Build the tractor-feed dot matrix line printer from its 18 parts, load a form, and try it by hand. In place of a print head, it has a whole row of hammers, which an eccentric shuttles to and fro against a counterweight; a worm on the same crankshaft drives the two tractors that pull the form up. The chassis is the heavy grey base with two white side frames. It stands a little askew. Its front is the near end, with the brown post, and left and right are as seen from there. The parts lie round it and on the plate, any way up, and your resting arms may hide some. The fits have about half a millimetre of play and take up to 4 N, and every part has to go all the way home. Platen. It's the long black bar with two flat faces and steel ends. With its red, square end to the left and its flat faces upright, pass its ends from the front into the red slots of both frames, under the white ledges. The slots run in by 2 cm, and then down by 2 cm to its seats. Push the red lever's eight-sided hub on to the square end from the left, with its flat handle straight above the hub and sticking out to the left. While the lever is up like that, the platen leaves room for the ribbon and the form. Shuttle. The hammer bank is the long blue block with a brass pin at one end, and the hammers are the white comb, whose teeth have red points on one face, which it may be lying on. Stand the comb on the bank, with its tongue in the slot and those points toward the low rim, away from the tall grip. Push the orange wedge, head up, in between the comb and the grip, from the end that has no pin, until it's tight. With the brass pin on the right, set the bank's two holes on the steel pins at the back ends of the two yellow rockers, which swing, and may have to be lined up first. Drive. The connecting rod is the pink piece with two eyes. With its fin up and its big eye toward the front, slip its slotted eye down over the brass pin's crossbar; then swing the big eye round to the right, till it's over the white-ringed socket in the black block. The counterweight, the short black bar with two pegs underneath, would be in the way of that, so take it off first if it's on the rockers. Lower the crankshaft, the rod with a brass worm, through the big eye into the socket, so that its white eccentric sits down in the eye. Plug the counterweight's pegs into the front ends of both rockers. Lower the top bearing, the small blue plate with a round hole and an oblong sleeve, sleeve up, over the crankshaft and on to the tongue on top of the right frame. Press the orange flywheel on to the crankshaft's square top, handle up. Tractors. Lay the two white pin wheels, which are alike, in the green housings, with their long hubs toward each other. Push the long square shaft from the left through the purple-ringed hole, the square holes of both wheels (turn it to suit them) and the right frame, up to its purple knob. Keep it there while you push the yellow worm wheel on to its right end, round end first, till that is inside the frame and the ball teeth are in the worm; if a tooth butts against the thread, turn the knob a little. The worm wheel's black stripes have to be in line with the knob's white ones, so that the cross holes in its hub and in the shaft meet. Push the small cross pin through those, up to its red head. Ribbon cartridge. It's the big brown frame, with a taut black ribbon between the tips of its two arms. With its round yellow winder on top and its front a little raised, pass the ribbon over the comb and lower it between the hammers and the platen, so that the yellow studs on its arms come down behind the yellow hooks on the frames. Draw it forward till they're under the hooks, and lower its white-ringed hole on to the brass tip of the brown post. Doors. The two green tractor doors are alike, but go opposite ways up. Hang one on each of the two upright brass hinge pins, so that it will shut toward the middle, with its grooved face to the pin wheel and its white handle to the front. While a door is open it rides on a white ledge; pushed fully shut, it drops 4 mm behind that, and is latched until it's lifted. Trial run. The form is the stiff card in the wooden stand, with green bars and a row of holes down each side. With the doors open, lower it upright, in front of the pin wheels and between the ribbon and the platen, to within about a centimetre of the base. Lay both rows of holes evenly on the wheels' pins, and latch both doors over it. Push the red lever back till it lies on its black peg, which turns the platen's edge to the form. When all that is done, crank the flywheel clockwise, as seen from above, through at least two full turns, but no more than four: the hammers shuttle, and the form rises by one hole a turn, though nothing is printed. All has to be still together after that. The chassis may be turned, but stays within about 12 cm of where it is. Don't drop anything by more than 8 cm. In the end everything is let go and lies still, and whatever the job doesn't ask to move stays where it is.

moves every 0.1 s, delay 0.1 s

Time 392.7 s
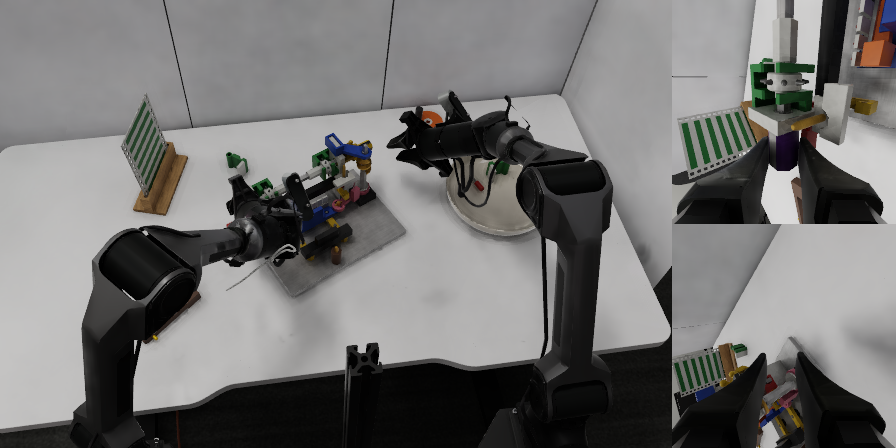C555 R527741457436565542560576474025 L458737419459565564536576446024

R553510507516496480500 L502499501
R553509505515496479500 L502499501
R552509504514496479500 L502499501
R552508503514496479500 L502499501
R553509501513495478500 L502499501
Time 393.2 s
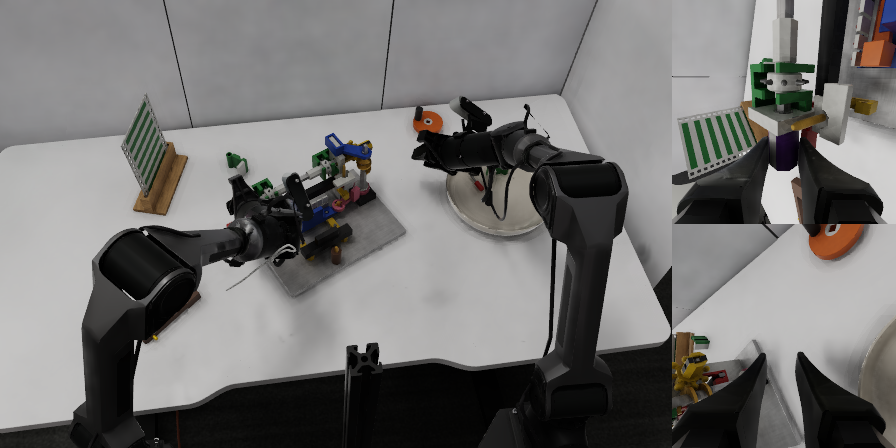C555 R539745456445570547578562499025 L458737419459565564536576446024

R553509499513494478500 L502499501
R552509498512494478500 L502499501
R552509497511494478500 L502499501
R551509496510494478500 L502499501
R551508495510494478500 L502499501
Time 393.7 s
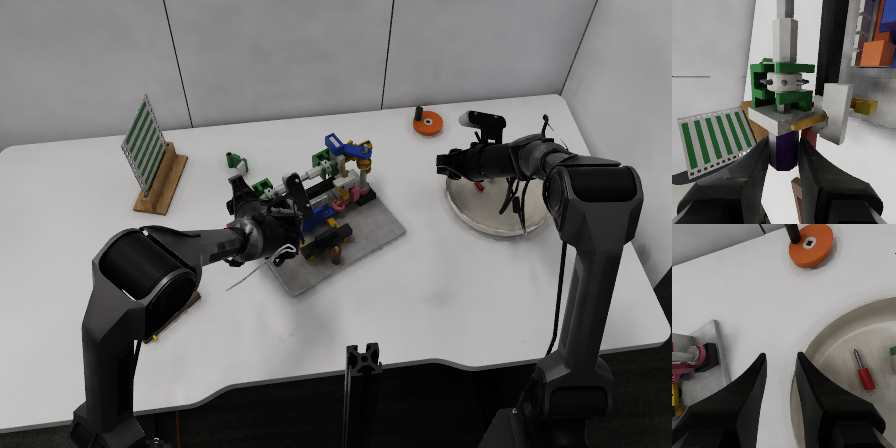C555 R551748452455574550589539522025 L458737419459565564536576446024

R549508495509494479500 L502499501
R541506497506497484500 L502499501
R538504498505499486500 L502499501
R536504498504500487500 L502499501
R535504498504500488500 L502499501
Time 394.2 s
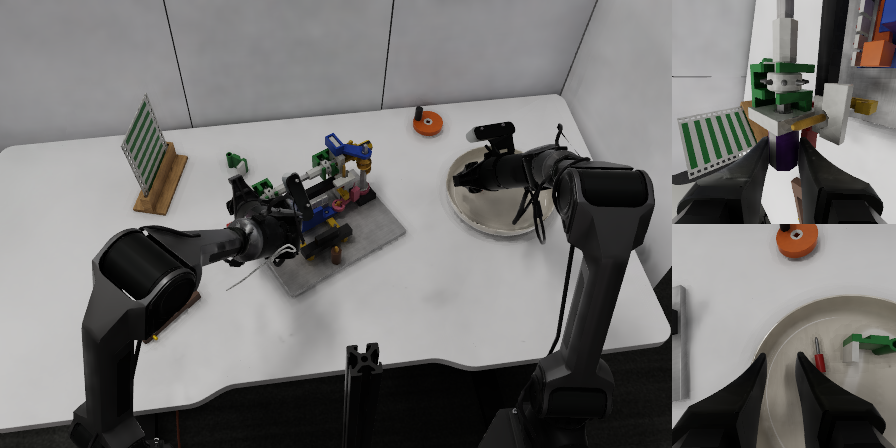C555 R560750449463577552591518537025 L458737419459565564536576446024

R534504498504500489500 L502499501
R530503500503502491500 L502499501
R529503501502503492500 L502499501
R529502501502503492500 L502499501
R530503499502502491500 L502499501
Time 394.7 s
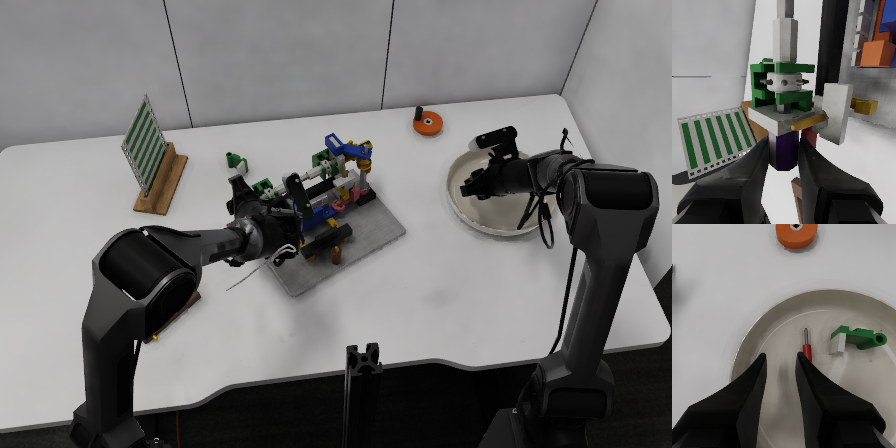C555 R564751447467579552590509543025 L458737419459565564536576446024

R530503499502502491500 L502499501
R528502500502503493500 L502499501
R526502502502504495500 L502499501
R524501502501505496500 L502499501
R523501503501506497500 L502499501
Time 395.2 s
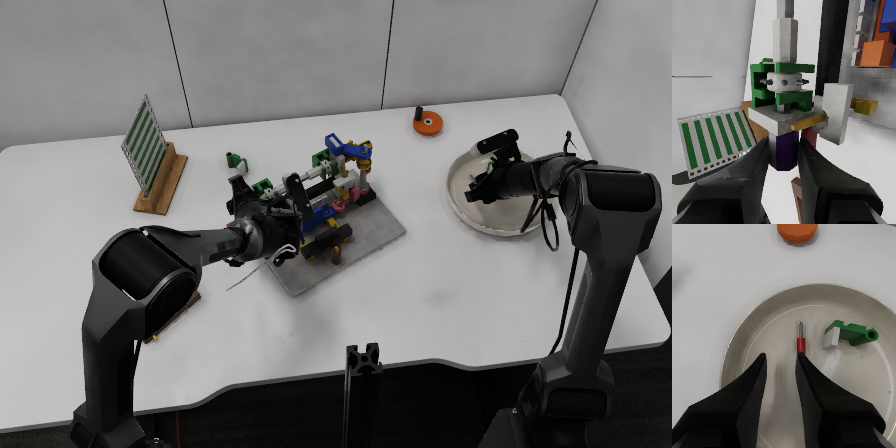C555 R566752446469580552588503547025 L458737419459565564536576446024

R523501503501506497500 L502499501
R523501503501506497500 L502499501
R518501503500505498500 L502499501
R512500502500504498500 L502499501
R505500501 L502499501
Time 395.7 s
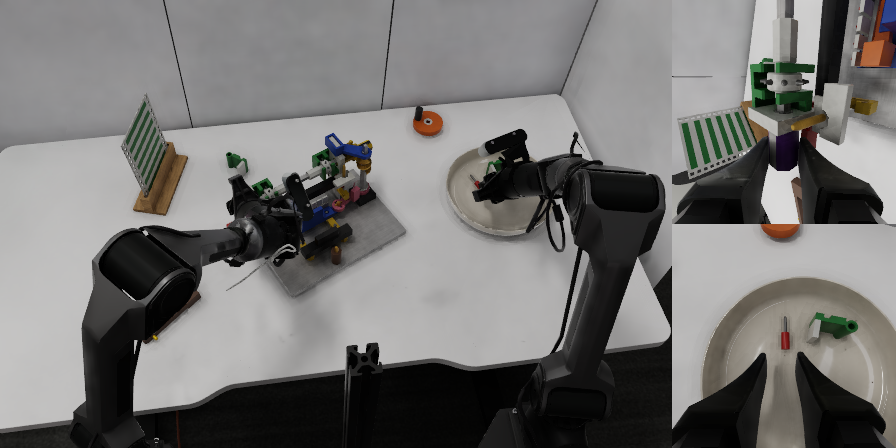C555 R570752446473580554590501544025 L458737419459565564536576446024

L502499501
L502499501
L502499501
L502499501
R496504504501499501500 L502499501
